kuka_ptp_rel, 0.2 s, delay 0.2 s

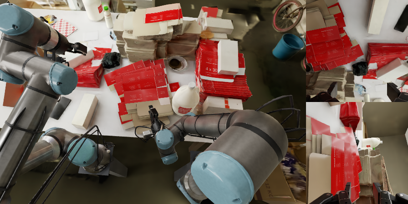R joints 133 -85 149 -50 111 -80, 284 22 190, 90 36 -23, 24 0 97, 43. L joints 73 -127 112 -104 -82 -17, 372 358 528, 48 -1 -87, -2 100 -2, 87. Camera -119 -7 1070, 46 2 -89, 7 -100 1

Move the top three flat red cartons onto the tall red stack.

R: PTP_REL {A1 2.01, A2 2.11, A3 -1.14, A4 2.17, A5 1.85, A6 2.74}
